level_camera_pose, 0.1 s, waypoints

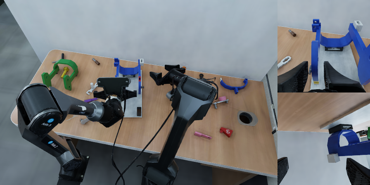R 99 724 618, -64 35 68, -76 -22 -61, 90. L -85 706 522, 0 48 87, 100 -1 1, 26. Camera 807, 1 82 57, 100 -1 0
R525681404436535568424478439090 L479677380500548587600499501026

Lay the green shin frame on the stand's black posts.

R525681404436535568424478439091 L477673377499549587600500501026
